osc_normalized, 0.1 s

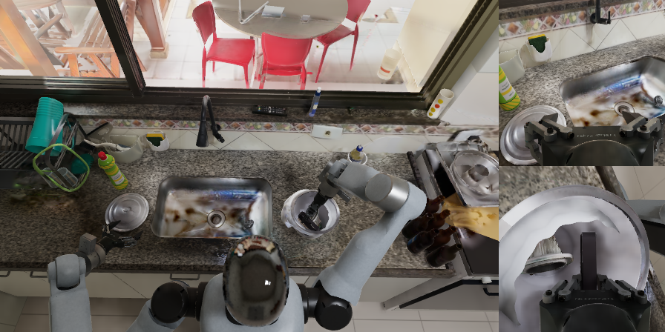R 381 -231 273, -27 35 -90, -75 51 43, 23. L 301 461 373, 76 -30 -58, -38 -92 -3, 102. Camera -157 19 1479, 56 -1 -83, 1 -100 2

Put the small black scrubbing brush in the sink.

[0.027, 0.005, 0.140, 0.000, 0.000, 0.000, 0.99, 0.000, 0.000, 0.000, 0.000, 0.000, 0.000, -1.00]
